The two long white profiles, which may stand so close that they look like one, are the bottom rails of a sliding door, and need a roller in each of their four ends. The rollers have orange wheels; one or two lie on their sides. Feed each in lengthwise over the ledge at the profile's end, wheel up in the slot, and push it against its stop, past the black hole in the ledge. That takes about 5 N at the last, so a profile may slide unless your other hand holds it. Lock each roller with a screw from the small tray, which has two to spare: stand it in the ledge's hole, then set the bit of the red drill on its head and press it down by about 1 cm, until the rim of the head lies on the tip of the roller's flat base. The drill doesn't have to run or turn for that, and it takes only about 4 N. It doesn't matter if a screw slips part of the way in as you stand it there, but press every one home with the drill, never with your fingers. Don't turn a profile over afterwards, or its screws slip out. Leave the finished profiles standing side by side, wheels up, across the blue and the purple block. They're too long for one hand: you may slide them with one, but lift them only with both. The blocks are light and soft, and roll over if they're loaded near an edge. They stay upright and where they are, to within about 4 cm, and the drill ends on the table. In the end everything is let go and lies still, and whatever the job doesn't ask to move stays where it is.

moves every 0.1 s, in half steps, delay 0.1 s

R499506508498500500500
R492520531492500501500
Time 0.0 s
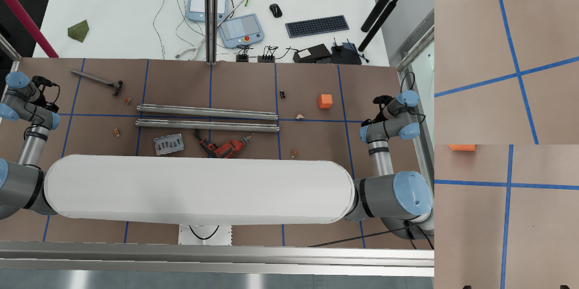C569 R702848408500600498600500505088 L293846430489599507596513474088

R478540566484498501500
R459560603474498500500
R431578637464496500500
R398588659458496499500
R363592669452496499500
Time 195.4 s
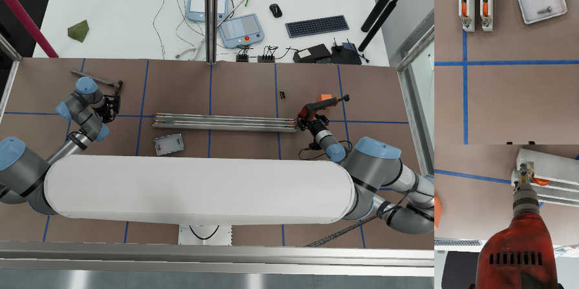C569 R623851434479545587403500476078 L370852422500600500497500400021

R500506498
R500504498
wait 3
R500484500
R502450500
R502432498
R502436500
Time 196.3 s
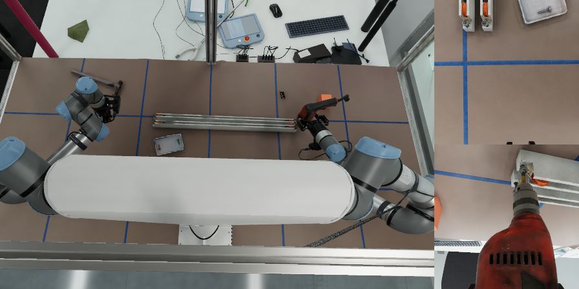C569 R623850433479545587403500476078 L370852422500600500497500400021

R502452500
R500472500
R500484500
R500490500
R500494500
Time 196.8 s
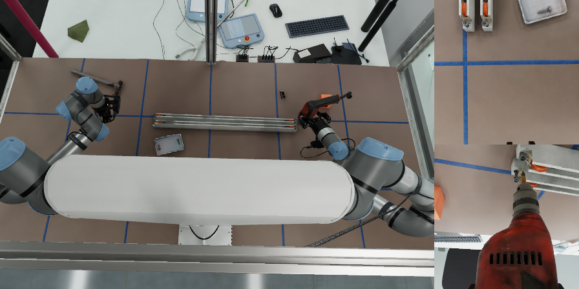C569 R623844433479545587403500476078 L370852422500600500497500400021

R500496500
hold
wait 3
R501500520
R504500558
R505498578
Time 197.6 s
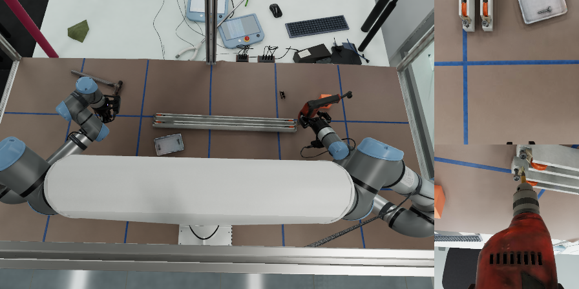C569 R623843434479545587403500476078 L370852422500600500497500400021

R507500570
R503500552
R502500530
R501502516
R501502508
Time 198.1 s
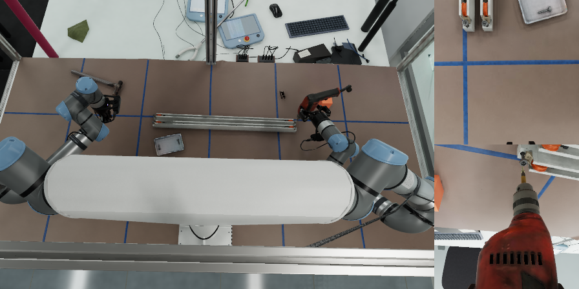C569 R624843443479545587403500476078 L370852422500600500497500400021

R500502504
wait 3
R498508500
R494514500
R494514500
R494516498
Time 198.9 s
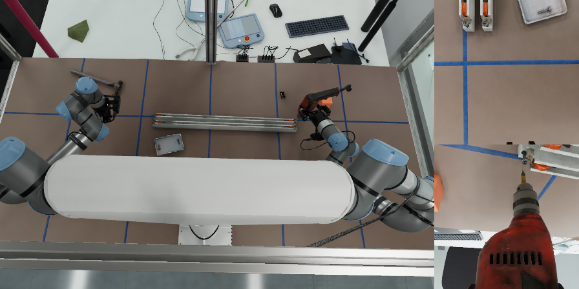C569 R624844443479545587403500476078 L370852422500600500497500400021

R496516498
R496516498
R498516498
R498516498
R498516500
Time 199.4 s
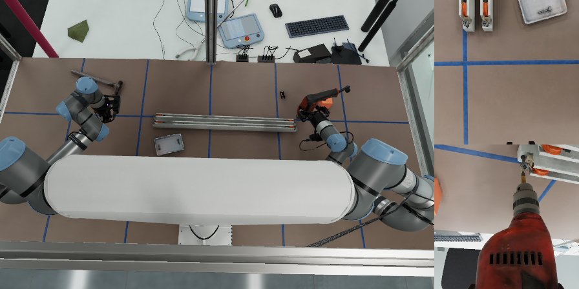C569 R624846443479545587403500476078 L370852422500600500497500400021

R498514500
R498514500
R498512500
R496512498
R496510498
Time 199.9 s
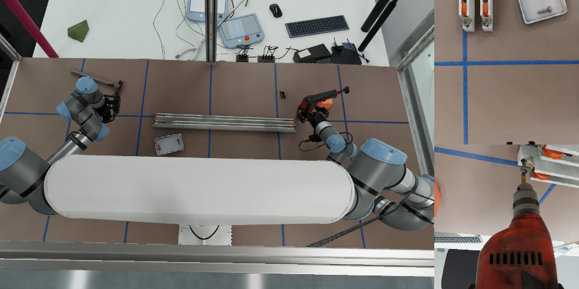C569 R624849443479545587403500476078 L370852422500600500497500400021

R496508498
R496508498
R498510498
R498508498
R498508498
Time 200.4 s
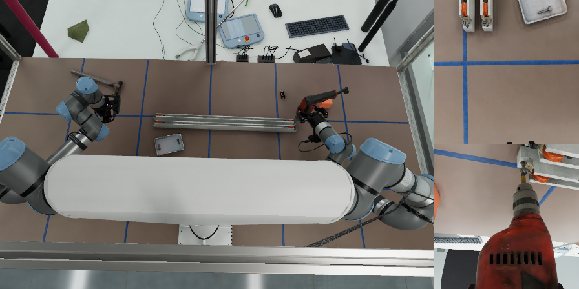C569 R623850443479545587403500476078 L370852422500600500497500400021

R498508498
R498508498
R498508500
R498508500
R498508500
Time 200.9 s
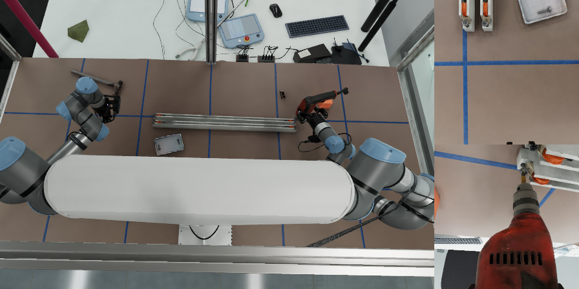C569 R623851443479545587403500476078 L370852422500600500497500400021

R498508498
R498508498
R498506498
R498504498
R498504498
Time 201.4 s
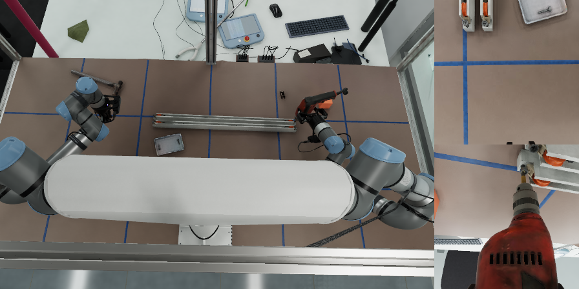C569 R623852443479545587403500476078 L370852422500600500497500400021

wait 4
R500484498
R500450498
R502432498
R504432500
R504448500
R502468500
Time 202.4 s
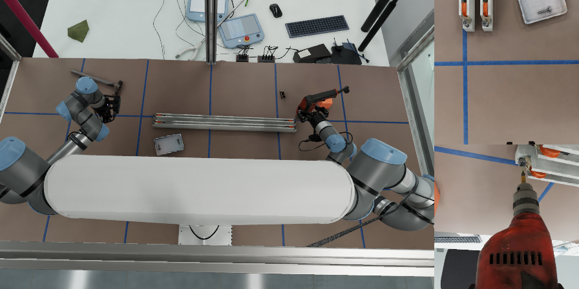C569 R623846443479545587403500476078 L370852422500600500497500400021

R502480502
R502488502
R502490502
R502492502
R502494502
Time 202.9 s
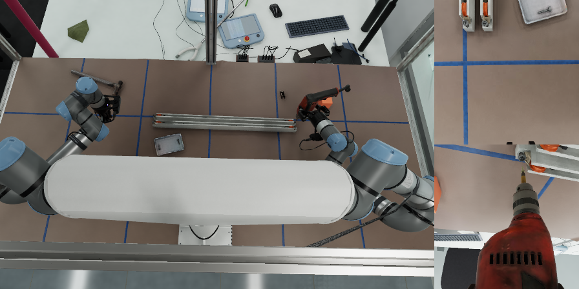C569 R623844443479545587403500476078 L370852422500600500497500400021

R502494502
R502494502
R502494502
R502494502
R502494500
R500494500
R500496500
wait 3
R500484500
R500454500
R500440500
R500448498
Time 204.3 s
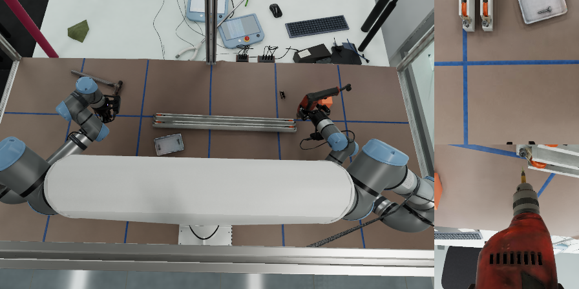C569 R623841443479545587403500476078 L370852422500600500497500400021

R500462498
R500480498
R500490500
R500496500
hold
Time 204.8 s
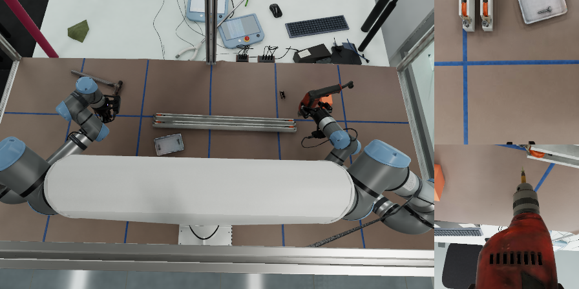C569 R623836443479545587403500476078 L370852422500600500497500400021

hold
R490502505
R467506520
R429512545504498502490
R376520572506496504490
R324526596510494507490
R265528613513492509490
